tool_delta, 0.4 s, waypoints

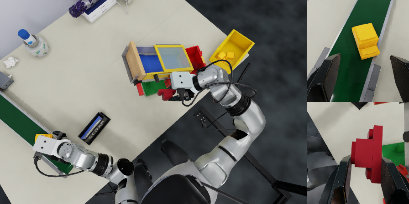R 58 611 193, -72 68 -12, -14 3 99, 31. L -382 713 41, -79 55 26, 31 0 95, 61. Camera 823, 0 96 26, 100 0 0

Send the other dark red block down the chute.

R550530452492526487469 L500500500500500500501
